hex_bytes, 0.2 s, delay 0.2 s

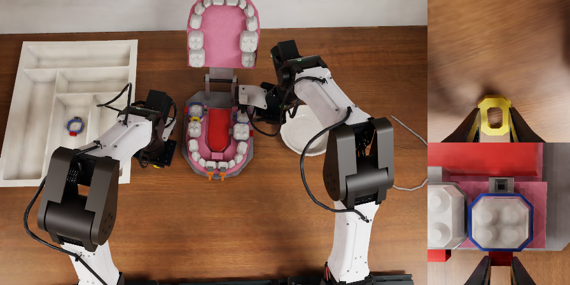R 122 847 405, -37 93 1, 4 0 100, 16. L -140 893 300, -1 100 1, 97 1 -25, 23. Camera 906, 1 93 36, 100 -1 0

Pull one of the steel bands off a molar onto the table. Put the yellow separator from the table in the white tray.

8798326D97C28117E1FEA8267F76A48048177FFDD8
